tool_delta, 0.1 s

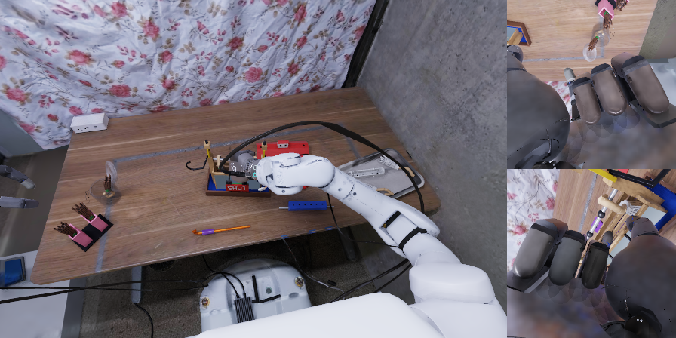R -9 699 476, 30 71 64, 91 0 -42, 25, tips -45 -138 236, -44 -173 239, -20 -140 138, -1 -141 133, 16 -150 128. L -457 454 239, 37 93 -1, -66 27 70, 59, tips -91 129 214, -93 203 219, -43 153 124, -25 150 119, -9 162 112. Camera 878, 0 83 57, 100 0 0

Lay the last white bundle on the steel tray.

R501499501500500500499t500501500i500500500m500500500r500500500 L500500500500500500499t500500500i500501500
